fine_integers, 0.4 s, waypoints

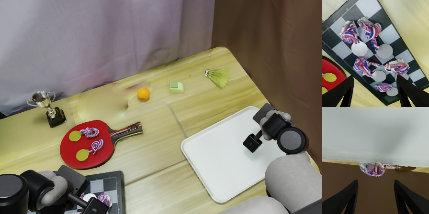R 274 -443 53, 17 -60 -78, 96 27 -1, 47. L 255 201 155, 0 1 -100, -64 77 0, 57. Camera 19 72 825, 50 -22 -84, -40 -92 0
27379,-44278,5269,15389,20435,-5424,4694,25519,20052,15504,-10666,29472,103,5675

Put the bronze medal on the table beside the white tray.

27430,-44093,5223,15364,20502,-5291,4758,25511,20076,15489,-10684,29468,125,5800
